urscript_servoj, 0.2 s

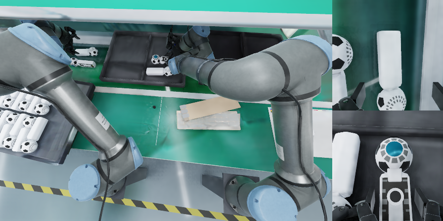R joints -59 -140 -80 -26 120 -54, 702 111 35, 6 61 -79, 100 -1 7, 58. L joints -49 -132 -78 -42 75 -52, 736 676 83, 40 -1 -92, 92 0 40, 88. Camera 82 5 760, 36 9 -93, 11 -99 -5
servoj([-1.0334, -2.4432, -1.3888, -0.4455, 2.0908, -0.9468]) # right
rq_move(86) # right
servoj([-0.8538, -2.3060, -1.3614, -0.7318, 1.3068, -0.9105]) # left
rq_move(0) # left

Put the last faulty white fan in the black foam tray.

servoj([-1.0778, -2.4148, -1.3574, -0.5594, 2.1702, -1.1118]) # right
rq_move(82) # right
